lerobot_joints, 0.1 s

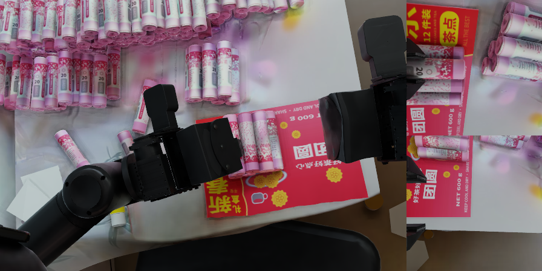R joints -42 -75 75 -120 -115 37 -36, 328 -237 130, 22 24 -95, 19 -96 -20, 50. L joints 2 26 -46 -112 94 23 62, 298 -18 54, 33 -34 -88, 18 -89 41, 24. Camera 141 -197 852, 22 28 -94, 6 -96 -27
{"right_j1.pos": -42.4, "right_j2.pos": -75.1, "right_j3.pos": 75.4, "right_j4.pos": -119.9, "right_j5.pos": -115.2, "right_j6.pos": 37.2, "right_j7.pos": -36.4, "right_grip.pos": 48, "left_j1.pos": 1.7, "left_j2.pos": 25.7, "left_j3.pos": -45.8, "left_j4.pos": -111.9, "left_j5.pos": 93.5, "left_j6.pos": 22.9, "left_j7.pos": 62.2, "left_grip.pos": 23}

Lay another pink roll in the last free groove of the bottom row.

{"right_j1.pos": -42.4, "right_j2.pos": -75.1, "right_j3.pos": 75.4, "right_j4.pos": -119.9, "right_j5.pos": -115.2, "right_j6.pos": 37.2, "right_j7.pos": -36.4, "right_grip.pos": 47, "left_j1.pos": 1.6, "left_j2.pos": 25.3, "left_j3.pos": -46.1, "left_j4.pos": -111.2, "left_j5.pos": 93.0, "left_j6.pos": 22.7, "left_j7.pos": 61.9, "left_grip.pos": 14}
